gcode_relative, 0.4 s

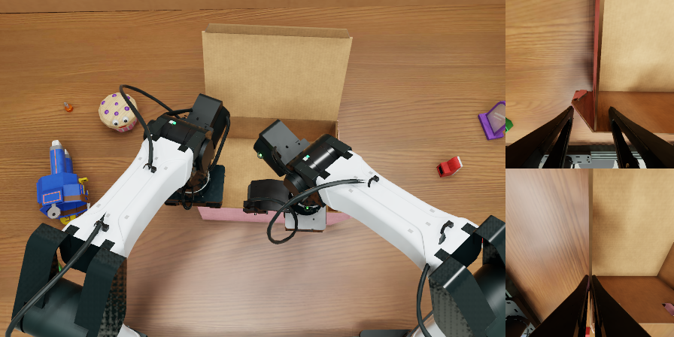R 241 -54 89, 1 0 -100, 100 -8 1, 2. L 271 132 91, -2 1 -100, -8 -100 -1, 45. Camera 23 42 902, 35 -1 -94, -3 -100 0

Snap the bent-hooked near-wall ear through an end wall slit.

T1 G91 G1 X-1.4 Y1.1 Z0.0 A0.1 B0.5 C-0.1 S0.0
T2 G91 G1 X0.1 Y-0.1 Z0.7 A0.1 B0.1 C0.0 S27.0
